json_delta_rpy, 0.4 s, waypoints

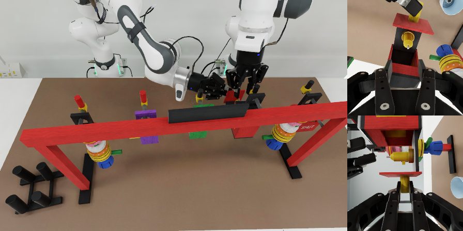R 505 202 267, 39 92 -1, -1 -1 -100, 19. L 576 213 345, 30 4 -95, -28 96 -4, 45. Camera 1047 -42 876, -58 3 -81, 3 100 2

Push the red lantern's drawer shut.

{"right": {"position": {"x": 0.0, "y": 0.2, "z": 0.2}, "grip": 0.00}, "left": {"position": {"x": 20.1, "y": 3.2, "z": 1.3}, "rotation": {"roll": 8.3, "pitch": -21.2, "yaw": -13.5}, "grip": 1.00}}
